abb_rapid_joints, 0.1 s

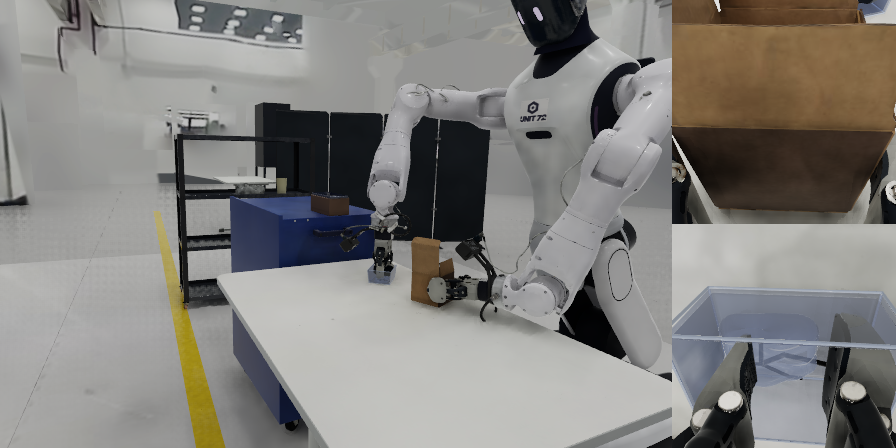R joints 20 -66 -65 -79 112 28 2, 423 -250 16, 5 4 -100, -73 -68 -6, 37. L joints 15 -79 59 -55 4 -4 63, 407 -24 48, 36 -93 -10, -93 -36 0, 93. Camera 1152 790 377, -48 -86 -16, -88 48 1
T_ROB_R: MoveAbsJ [19.8,-66.3,-64.5,-79.5,111.7,27.7,2.2], vmax, fine, tool0;
T_ROB_R: g_MoveTo 36.6;
T_ROB_L: MoveAbsJ [14.8,-79.2,58.9,-55.1,3.9,-4.3,62.8], vmax, fine, tool0;
T_ROB_L: g_MoveTo 92.7;

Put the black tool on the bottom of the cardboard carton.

T_ROB_R: MoveAbsJ [19.4,-66.0,-63.8,-79.5,111.3,28.0,1.8], vmax, fine, tool0;
T_ROB_R: g_MoveTo 27.2;
T_ROB_L: g_MoveTo 77.4;
